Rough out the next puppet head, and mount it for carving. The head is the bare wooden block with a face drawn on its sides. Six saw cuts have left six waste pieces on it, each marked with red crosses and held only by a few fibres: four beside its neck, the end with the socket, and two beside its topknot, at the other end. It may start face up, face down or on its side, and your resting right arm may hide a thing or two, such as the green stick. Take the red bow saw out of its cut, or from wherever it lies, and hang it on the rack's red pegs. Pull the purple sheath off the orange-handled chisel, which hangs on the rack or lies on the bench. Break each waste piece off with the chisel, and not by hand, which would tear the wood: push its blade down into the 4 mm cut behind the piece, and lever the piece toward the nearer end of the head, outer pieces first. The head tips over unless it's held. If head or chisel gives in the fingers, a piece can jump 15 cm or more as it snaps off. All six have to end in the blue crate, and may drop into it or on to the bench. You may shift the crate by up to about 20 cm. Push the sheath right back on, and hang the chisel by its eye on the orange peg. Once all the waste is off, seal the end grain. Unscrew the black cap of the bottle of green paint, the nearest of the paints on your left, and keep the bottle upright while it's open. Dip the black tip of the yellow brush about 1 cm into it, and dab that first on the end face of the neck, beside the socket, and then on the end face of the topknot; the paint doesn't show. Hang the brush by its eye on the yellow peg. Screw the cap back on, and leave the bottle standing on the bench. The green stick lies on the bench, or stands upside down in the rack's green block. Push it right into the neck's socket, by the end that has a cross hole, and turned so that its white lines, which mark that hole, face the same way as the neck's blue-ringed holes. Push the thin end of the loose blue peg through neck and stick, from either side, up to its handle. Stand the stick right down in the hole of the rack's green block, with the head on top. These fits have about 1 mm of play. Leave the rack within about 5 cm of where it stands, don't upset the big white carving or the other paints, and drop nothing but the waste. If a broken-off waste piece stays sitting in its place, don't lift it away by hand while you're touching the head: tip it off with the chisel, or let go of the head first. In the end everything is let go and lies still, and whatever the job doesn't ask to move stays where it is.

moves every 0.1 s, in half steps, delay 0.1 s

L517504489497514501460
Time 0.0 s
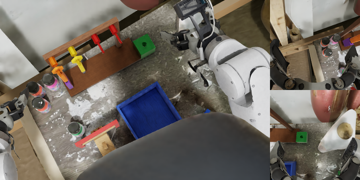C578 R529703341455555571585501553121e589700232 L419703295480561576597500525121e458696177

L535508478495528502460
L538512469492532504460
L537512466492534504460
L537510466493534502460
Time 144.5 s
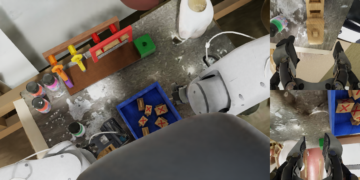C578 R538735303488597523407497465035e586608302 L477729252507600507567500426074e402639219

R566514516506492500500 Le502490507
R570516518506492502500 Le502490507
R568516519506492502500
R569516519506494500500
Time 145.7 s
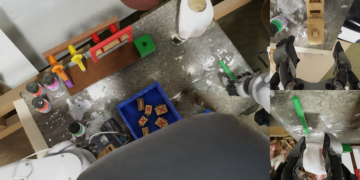C578 R574744312480593532415500447035e599608299 L477729252507600507567500426074e402638219

R518506508502496501500
R523506508
R516504508502498501500
R515502505
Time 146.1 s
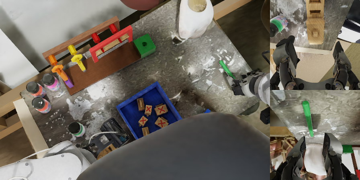C578 R577745312480593532416500446035e599608299 L477729252507600507567500426074e402638219

R515502505502498501500
R513502506
R513504506502498501500
R509502505
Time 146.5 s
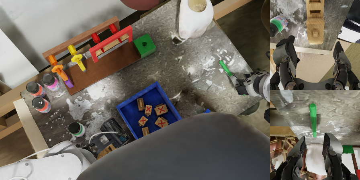C578 R580745313479592532417500444035e600609299 L477729252507600507567500426074e402638219

R506502502
hold
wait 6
L502520501
L503540503
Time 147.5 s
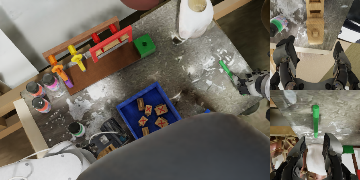C578 R581746313478592533417501444035e600610299 L477729252507599507567501426074e403639220

R494516506 L504554499
R489534513 L504560499
R487542514 L504558499
R487544513 L503552499
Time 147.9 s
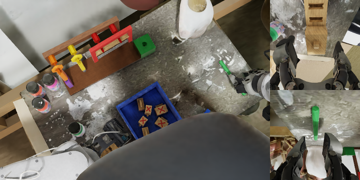C578 R579750315478592533417501444035e600613300 L478740253507599508567501426074e405643222

R491530508 L503534499
R497518503 L501520496e506520496
R500508500500502500465 L503508499500500500460e502514494
R500504500500502500465 L501504498498498499460
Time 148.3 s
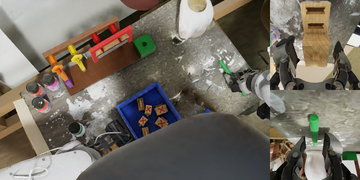C578 R578755317478592533417500444028e599619302 L478746253507599507567501426068e407647222

R500500500500500500479 L498500499500500500460
R497500501500500500491 L498500499500500500460
R497500501500500500491 L498500499500500500460
R499500502501500498491 L501500498500500500460
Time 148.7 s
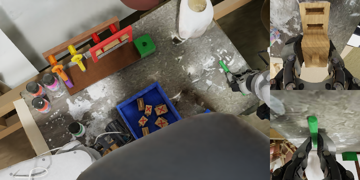C578 R578755317478592533417500444011e599618302 L478746253507599507567501426045e406648222

R498474499500496500491 L500470500
R496450499500494500491 L501440503499502502490
R497452501502486501491 L517438531502512501490
R496464501502478501491 L529454552502520501490
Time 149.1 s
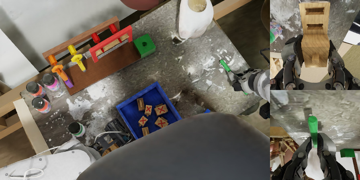C578 R578750316477592532419500441011e599614301 L479739253506600506566500425045e406645223

R500474500502476501491 L531462559501520503490
R497478501502476501491 L532468562501520503490
R500484500502478501491 L535474565501522503490
R497486501502478501491 L534478567502524505490
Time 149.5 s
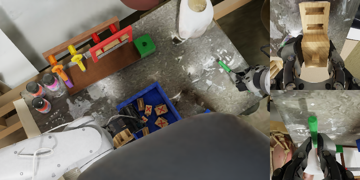C578 R577745316470591528430500428011e596609300 L485732264506600504554501416045e412642232

R501490503503486499491 L522486546501514503490
R499490504503486499491 L523488544502512501490
R494488500502480501491 L530486555501518503490
R493486502502478501491 L537482565501520503490
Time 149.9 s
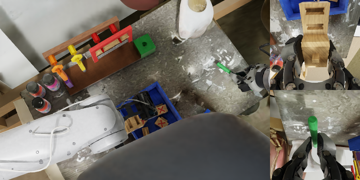C578 R576743315467591525440500420011e593607300 L491730274505600504542502409045e419640240

R497490503502486501491e462496506 L523488544501512503490
R495488502502486501491e451496507 L523490544501510503490
R491490497501478498491 L533492553499514502490e551482536
R488488498503476499491 L539488566501516503490e560478540
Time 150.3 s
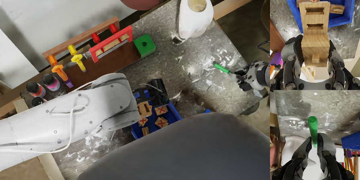C578 R574741315463590521451500413011e587606301 L497728284504600503532502405045e427639246

R491492501502486501491 L521492543501510503490
R489490502502486501491e446502505 L524496542502508501490
R480486502502480501491e429502503 L533496553499510502490
R482488498501474496491 L541494565499512502490
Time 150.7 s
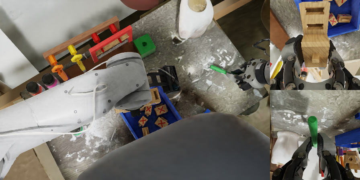C578 R571738315459589517462501407011e580605302 L502727294503600503524502403045e437637252

R488492498501484498491 L528494543502508501490
R477486500502482501491e442502497 L526496543502506501490
R462480500502470501491e420502492 L533496553499512502490
R473488499501476498491 L528496541500508500490
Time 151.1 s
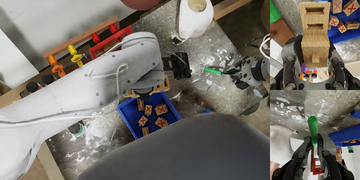C578 R566736314456589512477501403011e570605301 L508726304501600503516503401045e447637256

R468486502502476501491 L512498515
R454480499502468501491e426502481
R442476503504466501491e409504475
R454482499503468499491
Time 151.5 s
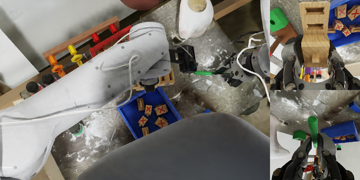C578 R558732314454589503496502400011e558605299 L511726307502600503514503401045e453637257

R465486499503476499491 Le501490503
R470488502502486501491e444510479 Le501488503
R470492500502492501491e442516478
R482500496501492496491
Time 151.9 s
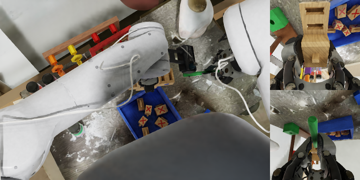C578 R550729314453588498510503401011e547606295 L511726307502600503514503401045e453636257

R484498497
R484496497500496500491
R484496499e475508487
R490498499e476510490
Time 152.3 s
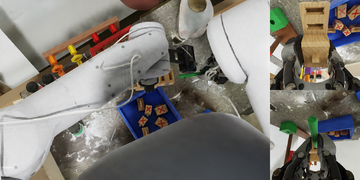C578 R547729313454589497513503401011e542606293 L511726307502600503514503401045e453636257

R494500498
R490500499
R490500499
R494498498
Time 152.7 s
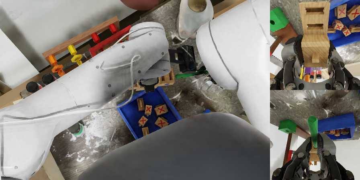C578 R545729313454589496514503401011e539607291 L511726307502600503514503401045e453636257

hold
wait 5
R497502501499500502491
R493504502499500504491
R494504500
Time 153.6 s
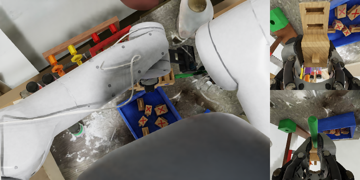C578 R544728313453588496514503401011e539607291 L511726307502600503514503401045e453636257

R494502498
R494500498
R492500497
R492500499
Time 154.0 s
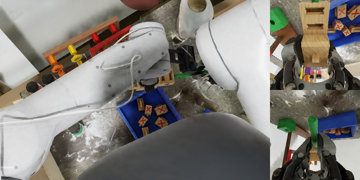C578 R543729313453588496514503401011e539607291 L511726307502600503514503401045e453636257

R492500499
R488498498
R484498497
R489498496
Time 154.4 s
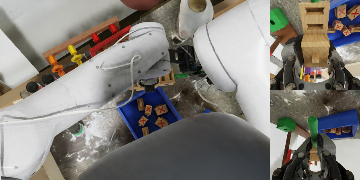C578 R541729313453588496514503401011e538607290 L511726307502600503514503401045e453636257

R494500498
hold
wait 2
R488498498
R479498495
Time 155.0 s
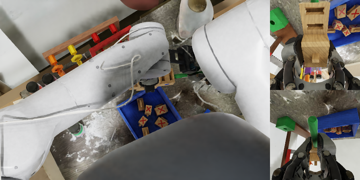C578 R540729312453588496514503401011e538607290 L511726307502600503514503401045e453636257

R482498496
R486498497e508486501
R486498497e512484502
R484496497
